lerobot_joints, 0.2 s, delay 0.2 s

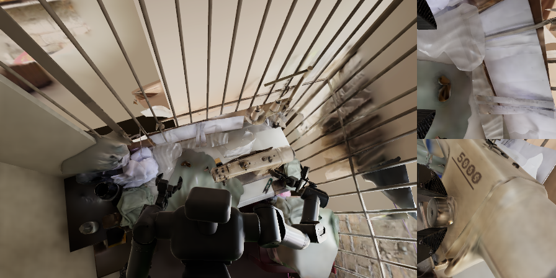R joints 15 -47 -13 -67 -46 35 68, 320 -444 115, 54 71 -46, 23 -65 -73, 45. L joints 57 12 3 -142 7 26 -1, 272 228 179, 81 -12 -57, -15 -99 -1, 105. Camera 42 9 1454, 35 -1 -94, 2 -100 1
{"right_j1.pos": 14.5, "right_j2.pos": -46.5, "right_j3.pos": -13.2, "right_j4.pos": -66.7, "right_j5.pos": -45.6, "right_j6.pos": 34.5, "right_j7.pos": 67.8, "right_grip.pos": 42, "left_j1.pos": 56.7, "left_j2.pos": 12.3, "left_j3.pos": 3.5, "left_j4.pos": -142.4, "left_j5.pos": 7.2, "left_j6.pos": 25.6, "left_j7.pos": -0.9, "left_grip.pos": 100}

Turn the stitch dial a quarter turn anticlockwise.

{"right_j1.pos": 26.1, "right_j2.pos": -44.3, "right_j3.pos": -20.5, "right_j4.pos": -82.4, "right_j5.pos": -44.4, "right_j6.pos": 30.9, "right_j7.pos": 55.5, "right_grip.pos": 40, "left_j1.pos": 56.7, "left_j2.pos": 12.3, "left_j3.pos": 3.5, "left_j4.pos": -142.4, "left_j5.pos": 7.2, "left_j6.pos": 25.6, "left_j7.pos": -0.9, "left_grip.pos": 100}
